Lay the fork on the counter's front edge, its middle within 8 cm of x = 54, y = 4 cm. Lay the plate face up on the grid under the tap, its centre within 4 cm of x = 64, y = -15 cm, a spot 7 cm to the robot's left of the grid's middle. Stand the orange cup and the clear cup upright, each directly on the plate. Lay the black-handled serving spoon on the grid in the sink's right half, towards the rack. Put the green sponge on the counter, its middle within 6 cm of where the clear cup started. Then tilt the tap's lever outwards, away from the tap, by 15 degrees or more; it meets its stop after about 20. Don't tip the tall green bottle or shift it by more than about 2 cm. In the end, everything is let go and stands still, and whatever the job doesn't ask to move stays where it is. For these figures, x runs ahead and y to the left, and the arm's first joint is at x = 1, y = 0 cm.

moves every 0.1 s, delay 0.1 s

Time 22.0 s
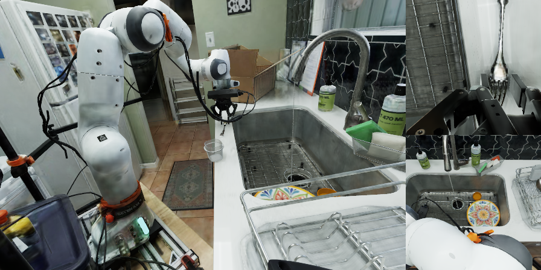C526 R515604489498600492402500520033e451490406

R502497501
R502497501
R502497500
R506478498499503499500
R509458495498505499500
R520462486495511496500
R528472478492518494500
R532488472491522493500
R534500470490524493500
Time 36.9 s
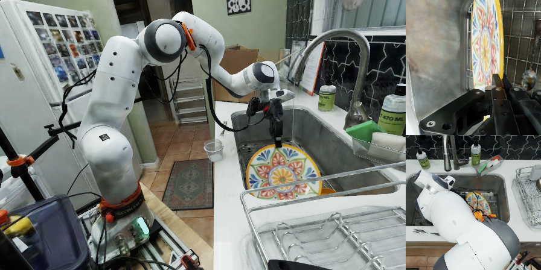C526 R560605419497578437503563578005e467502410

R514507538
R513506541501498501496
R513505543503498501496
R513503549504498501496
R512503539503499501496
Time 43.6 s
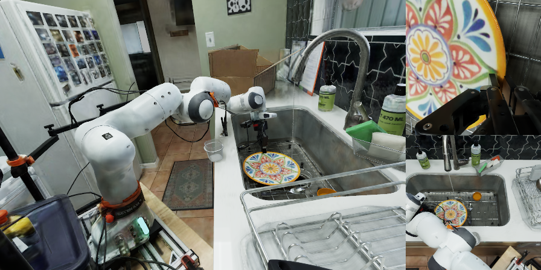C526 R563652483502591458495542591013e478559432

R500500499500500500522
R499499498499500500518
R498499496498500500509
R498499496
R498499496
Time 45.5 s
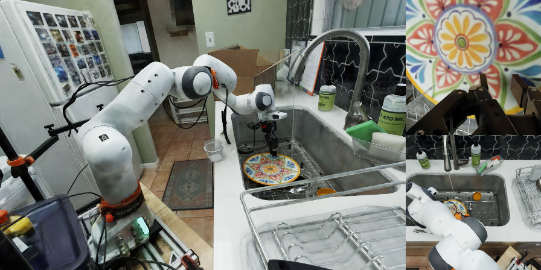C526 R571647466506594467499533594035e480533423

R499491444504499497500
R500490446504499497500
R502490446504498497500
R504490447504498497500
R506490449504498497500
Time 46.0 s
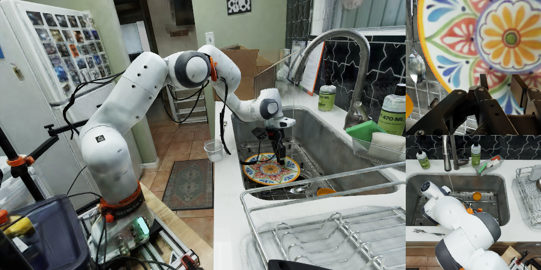C526 R575647448510596474502526597035e481521414

R508490450505498497500
R509491450505499497500
R510491451505499497500
R511491452505499497500
R512492454505499497500
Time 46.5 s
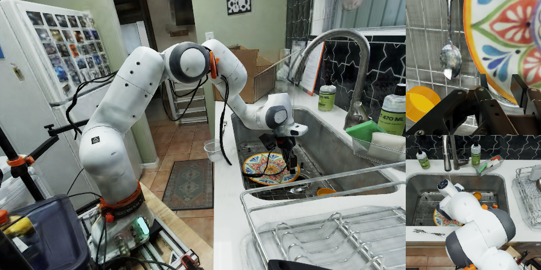C526 R580647429514597480503519598035e482516405

R513492456506499497500
R514492457506499497500
R515492458507499497500
R514492460507499498500
R515493461507499498500
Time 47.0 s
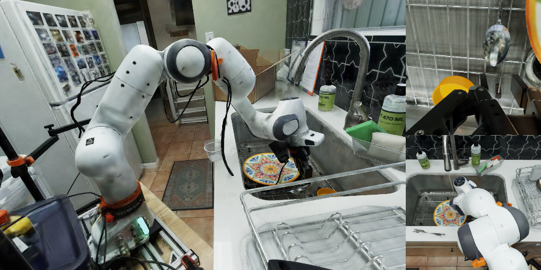C526 R587647412518597487505513599035e485514396

R516493461507499497500
R515493464506499497500
R511495474505499498500
R509496480504499499500
R508497484504499499500
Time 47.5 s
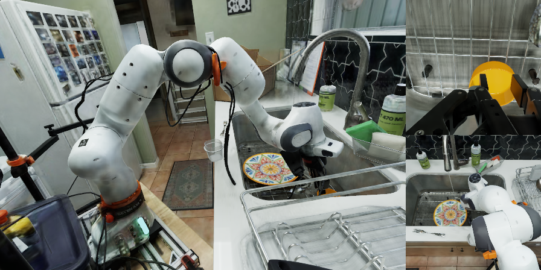C526 R594645397521597493506506600035e487514386

R509497486504498499500
R510498486503498498500
R510498487503499498500
R509499490503499499500
R508500492
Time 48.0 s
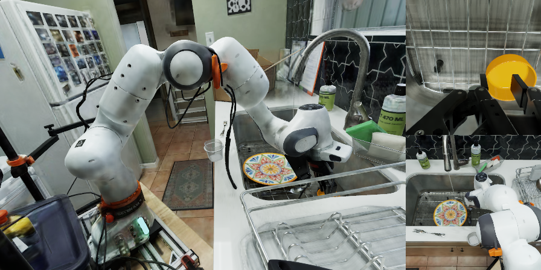C526 R596645391523597496506503600035e488514382

R509500493
R510500492502499499500
R510501493
R510501495
R509502497
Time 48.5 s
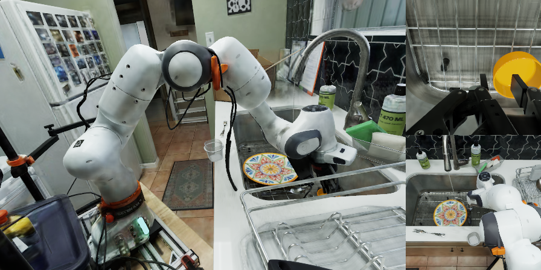C526 R596644388523597497506501600035e488514379

R508502499
R508501500
R508501500
R508501500
R508501500
R508501500
R507501499
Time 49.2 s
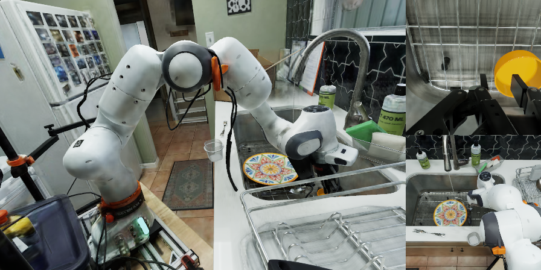C526 R597644388523597498506501600035e488515379

R505502499
R502501499
hold
hold
hold
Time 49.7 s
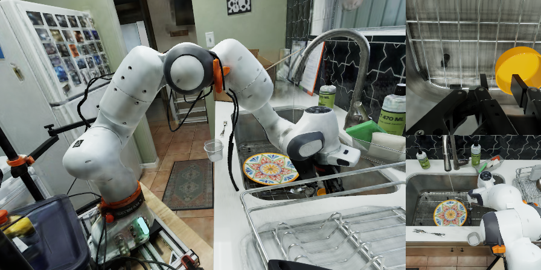C526 R598645387524597498505500600035e489516378

hold
R503509501
R505516501
R507521502
R508522502
R509519502
R508515501
R508511501
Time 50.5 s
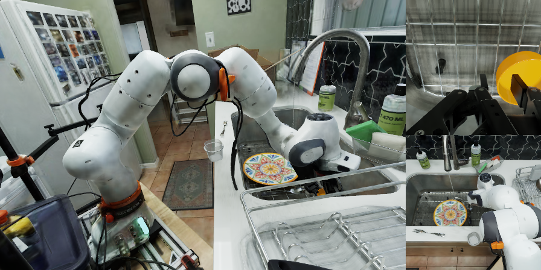C526 R600651388523597499505500600035e492521379

R507509501
R506509502
R505509502
R504507502
R503505501
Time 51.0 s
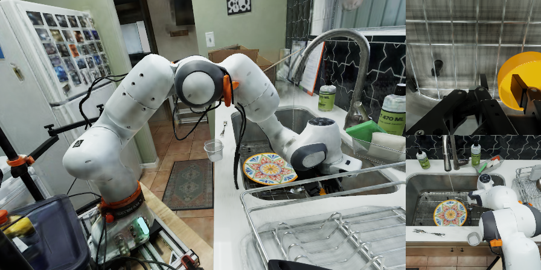C526 R601655388523597499505500600035e494524379

R503502501
R502501501
R502500501
hold
hold
R500500501500499499465
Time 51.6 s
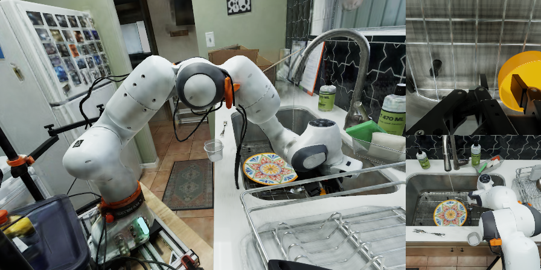C526 R602656388524597499505500600035e494525379

R500501501500499499465
R500501501500500500469
R499501501500500500479
R499500501500500500488
R499500500500500500495
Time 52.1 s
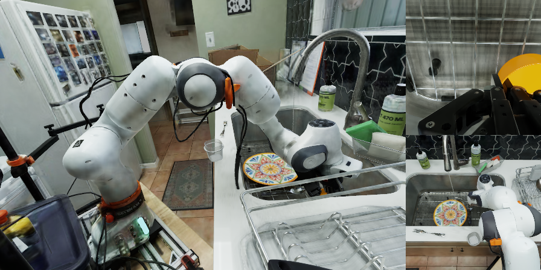C526 R602656388524597499505499600007e494525379

R499500500500500500495
R499500500500500500495
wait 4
R495479500
R491458501
R491459500
R488466500
R485479499
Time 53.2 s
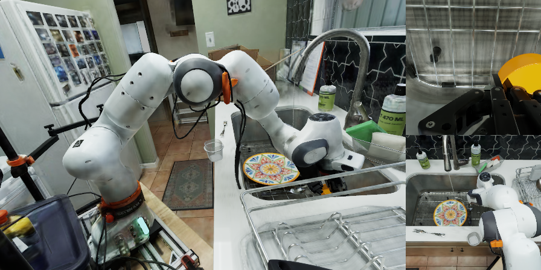C526 R604649389527596500505499600006e493522379

R484490498499500503495
R485495498499500503495
R487495498499500503495
R489494498
R490493498
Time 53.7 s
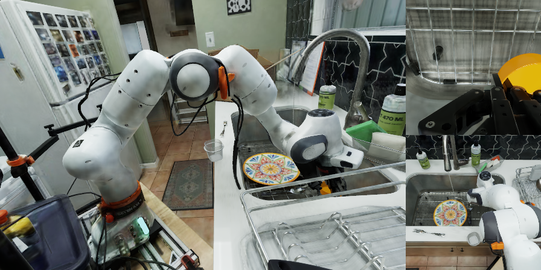C526 R603647389526597500505499600006e491519379

R490493498
R490493498
R490493498
R491493498
R493494498
R495496499
R497498499
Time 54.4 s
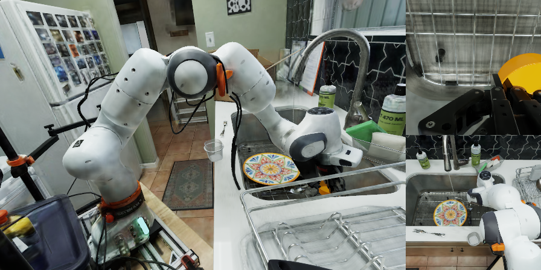C526 R601646389525597499505500600006e490518379

R498500499
hold
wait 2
R492499513500496500495
R485499526500492500495
R482499534500490500495
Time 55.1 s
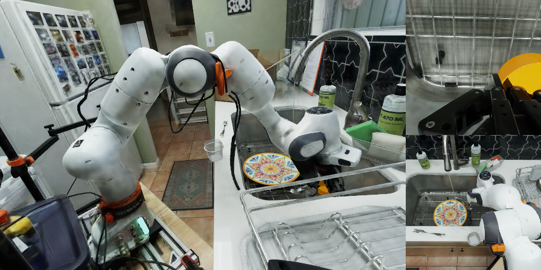C526 R600646390524597500503500600006e490517379

R480497539500488499495
R479497541499487498495
R481497537499487498495
R480498537499487498495
R480497538499487497495
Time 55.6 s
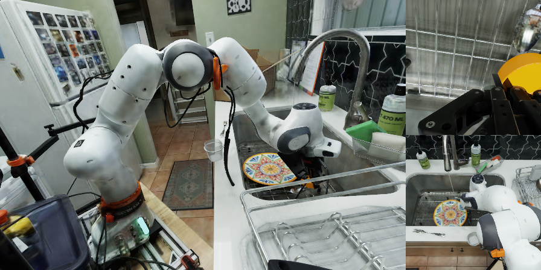C526 R591646405522598504488499599006e487513382

R482497536499488497495
R481497537500487497495
R481497539500487497495
R482497536500487497495
R482498537500487497495
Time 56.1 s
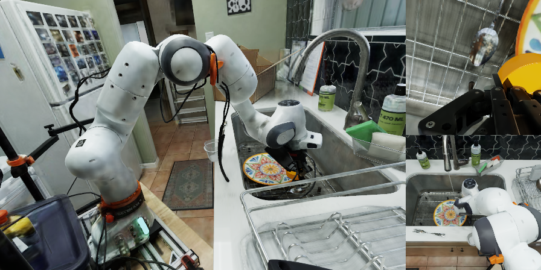C526 R583645419521598507473499596006e485511385

R483498536500488497495
R485498534500489497495
R490498526500491497495
R495504518500493497495
R499509511500495497495
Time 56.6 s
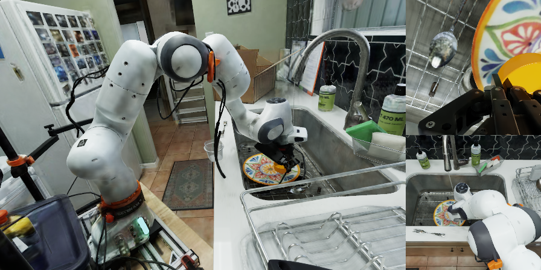C526 R575645432520598510460499591006e483509388

R501513508500497497495
R503515507500498497495
R504516508501498497495
R506516508501498497495
R507516507501498497495
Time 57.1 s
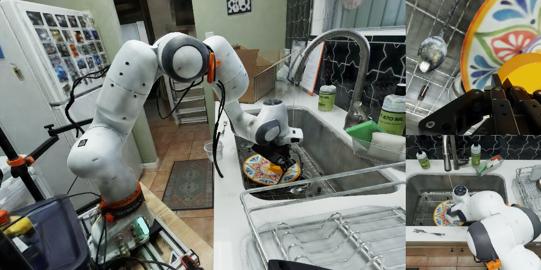C526 R573648434519598510456499590006e483510389

R508516507500498497495
R508516507500498497495
R509513507500499497495
R511510506501499497495
R512508505501500496495
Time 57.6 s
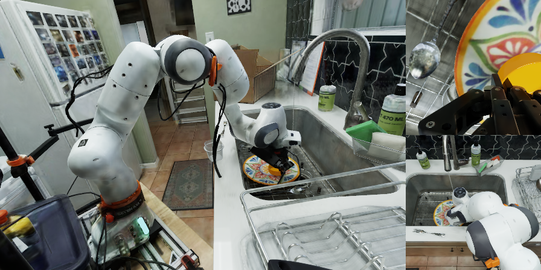C526 R571651435518598511455499589006e484511390

R513507504501500496495
R512507504500500497495
R512507504500500497495
R512507504500500497495
R512507504500500497495
R512507504500500497495
R512507504500500497495
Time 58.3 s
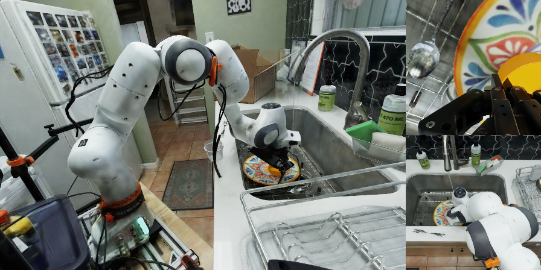C526 R571651435519598511455499589006e484511390

R511507504
R508506503
R505503502
R502501501
hold
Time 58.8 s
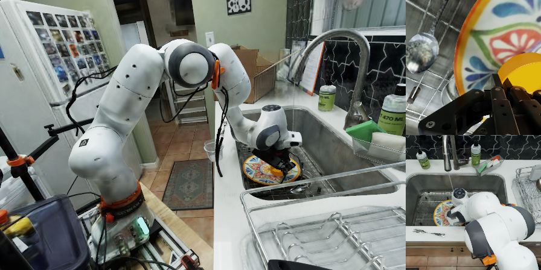C526 R574653436521597511454500589006e486514391

hold
hold
R499500499500500500540
R499499499500500500540
R499499499500500500540
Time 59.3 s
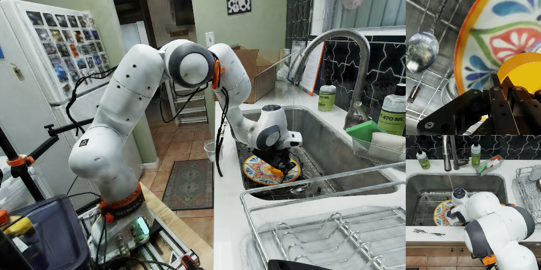C526 R574653436521597511454500589013e486514391

R500498499500500500540
R496476500500501500540
R493454500500501500540
R474442501500503502540
R451437500499505504536
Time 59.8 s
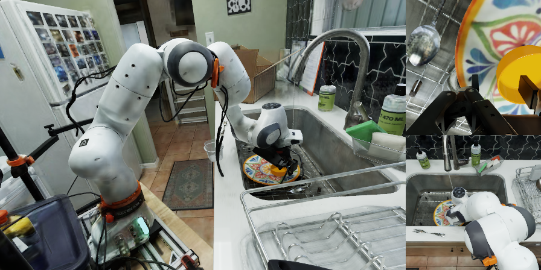C526 R576649437523597511454501589058e484511391

R432437497499507507527
R439454493499505506518
R436455491498506507509
R440449488498507507500
R442439487498508507500
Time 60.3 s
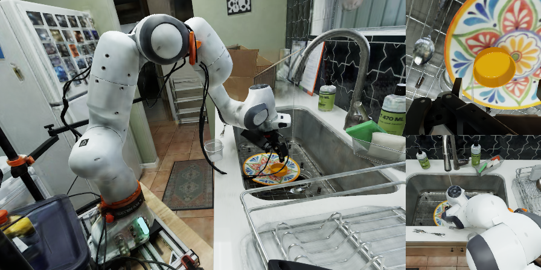C526 R562632439521597509460500592089e470497390

R448428485498508507500
R458443485499506505500
R462441483499506505500
R462441482499506506500
R461435483498506507500
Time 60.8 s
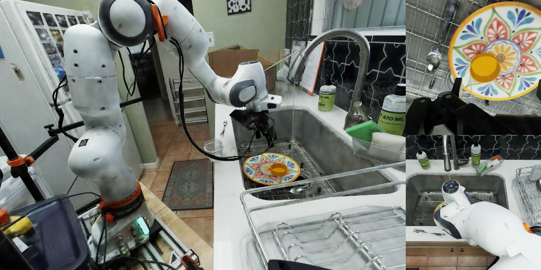C526 R552610437517598507469499595089e452485387

R455431481498506507500
R450430479499506507500
R446443477499506506500
R443458475499505506500
R442471472499505506500
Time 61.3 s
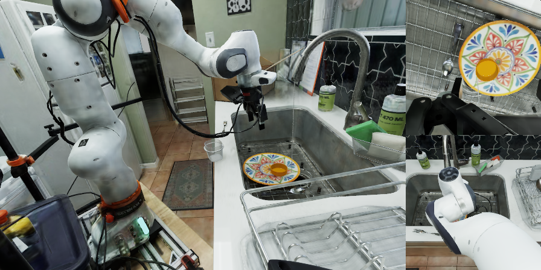C526 R541587432511599503477499597089e433479384

R454484478500504505500
R454491477500504504500
R450496476500504504500
R444498474500505505500
R453498480500504504500
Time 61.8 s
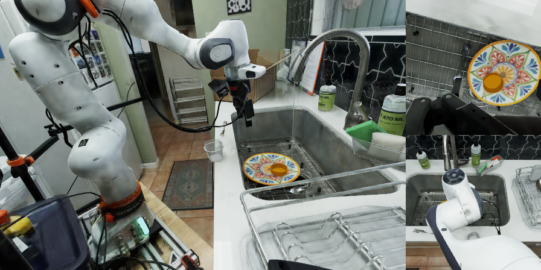C526 R529581425507600501483500599089e419478381

R451498479500504504500
R448499479501504504500
R446501478501504504500
R453501482501503503500
R456501484501503503500
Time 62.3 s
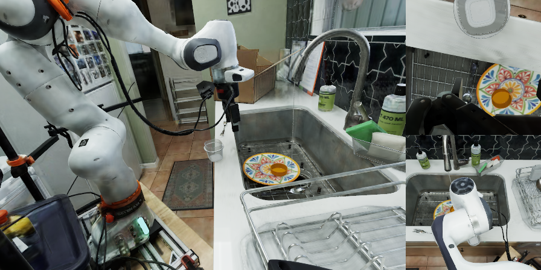C526 R516580417504600500488501599089e406479378

R459501486501503503500
R462502487501503503500
R466502489501502503500
R469502491502502503500
R472502493502502503500
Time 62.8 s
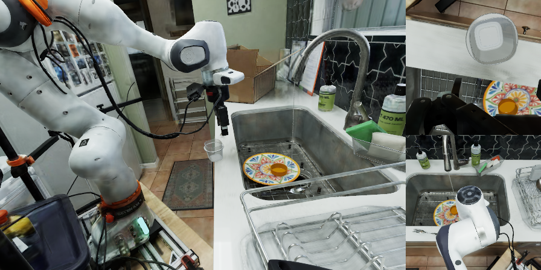C526 R508580412503600499491501600089e397481376

R474502495502501502500
R475502495501501502500
R475502496501501503500
R475502495501501503500
R478502497502501503500
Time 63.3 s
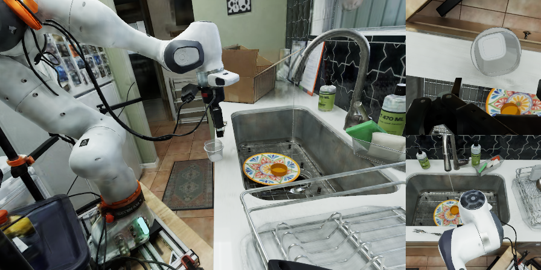C526 R504580410502600499492502600089e392482374

R481502498502501502500
R483503499
R485503500
R485503501
R486503501
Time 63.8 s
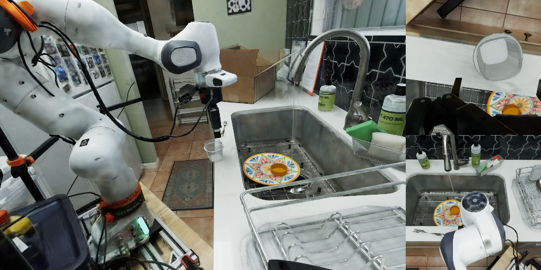C526 R502580409502600499492501600089e390483374

R486503501
R486503501
R486503501
R486502501
R488502500
R492500500
R494500500
R495500500
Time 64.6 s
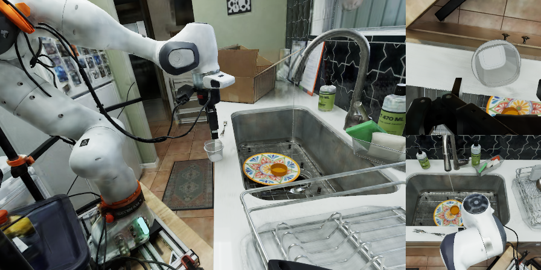C526 R500581409501600500493500600089e389484373

R495501500
R495501500
R496501500
R497500500
R497500500
R498500500
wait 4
R498512501
R498522502
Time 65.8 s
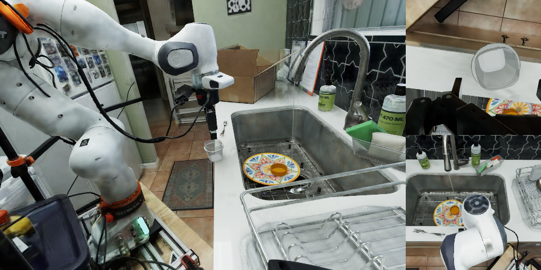C526 R499581409500600500494500600089e388484373

R499529503
R502524503
R504522503
R506520503
R507519504
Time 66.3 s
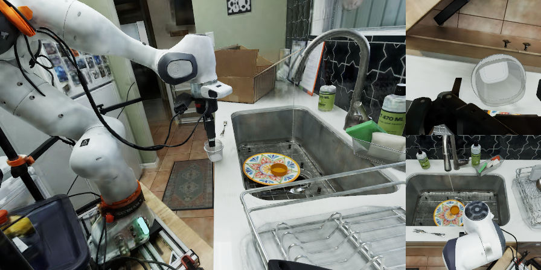C526 R497588409500600500493500600089e389484373

R507518504
R507517504
R507515504
R507515504
R506515504
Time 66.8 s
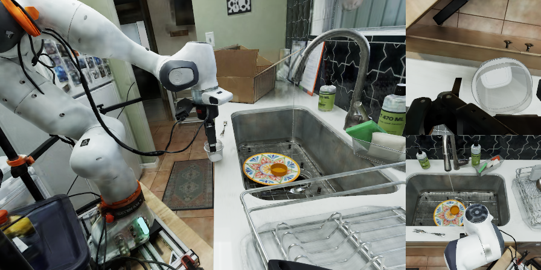C526 R497593409500600500493500600089e391483374

R506513504
R506509504
R506507505
R506505505
R506504505
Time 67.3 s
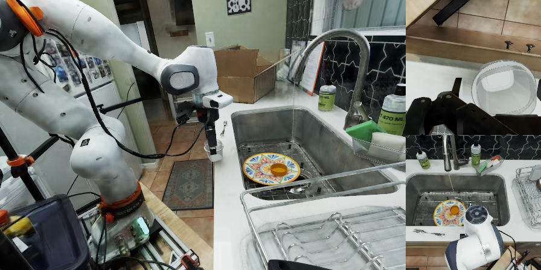C526 R497595409499600500493500600089e393482374

R506504504
R506504504
R506504504
R506504504
R506504504
R505504503
R504504502
R503502501
R502500501
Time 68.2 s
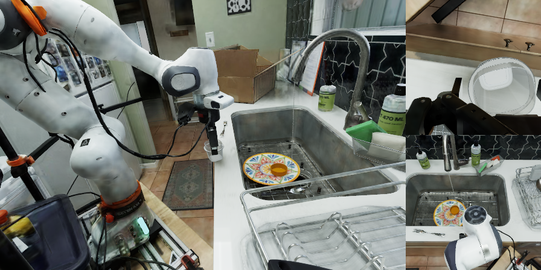C526 R498596410500600500492500600089e394482374

R502499500
R501498500
R501498500
R501498500
R501498500
R501498500
R501498500
R501498500
R501498500
R501498500
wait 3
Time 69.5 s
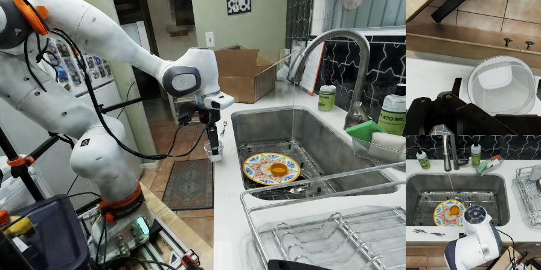C526 R498596410501600501493500600089e395482375

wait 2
R500500499499500501460
R500500499499500501460
R500500499500500501460
R499500499500500501460
R499500498500500501460
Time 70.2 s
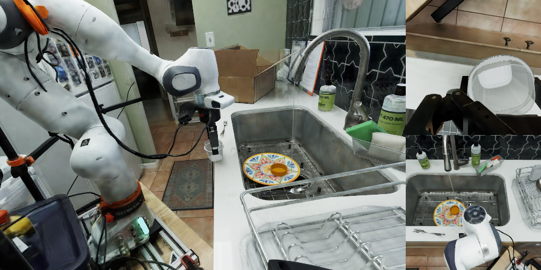C526 R498596410501600500493500600075e395482375

R499500498500500501460
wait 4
R499484498
R499468499
R500469499
R501477498
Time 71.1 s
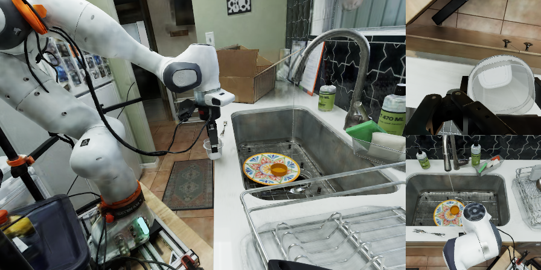C526 R498593410499600500493500600075e394482374

R499488497
R498496496
R498498496
R499498496
R499498496
R499498496
R499498496
R499498497
R499498497
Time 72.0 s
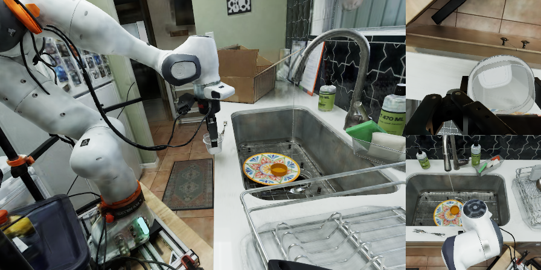C526 R499589410499600501494499600075e392483374

R499499497
R499499497
R499499497
R499499498
R499499498
R499500498
R499500498
R499500498
R499500498
R499500498
R499500498
R499500498
R498500499
R498500499
hold
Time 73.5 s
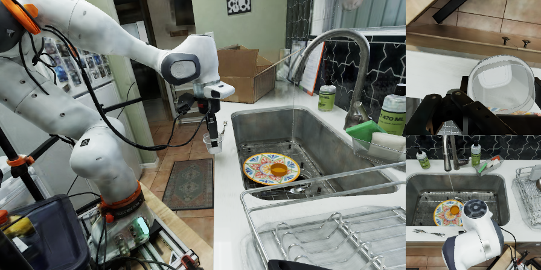C526 R499588410500600500493500600075e391483374

hold
hold
hold
hold
hold
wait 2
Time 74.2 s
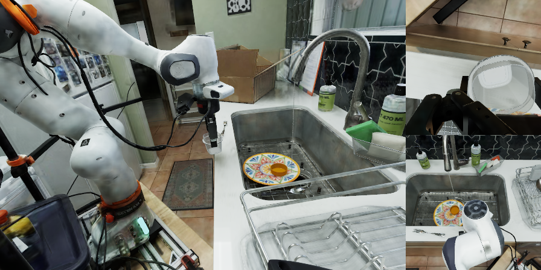C526 R498588410500600500493500600075e391483373

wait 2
R511500511500495500490
R521500522500490500490
R531499531500487500490
R540501538500486500490
R545503541500485501490
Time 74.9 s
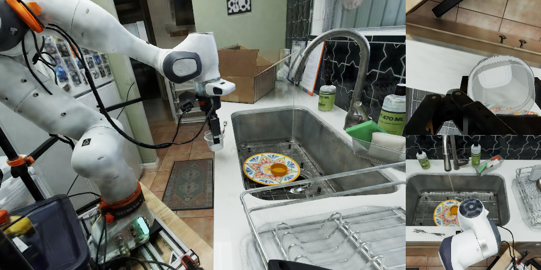C526 R501587414501600500483500599075e395482373

R546505542500485502490
R546506543499485502490
R547506544500485502490
R546506545500485501490
R546507545500484501490
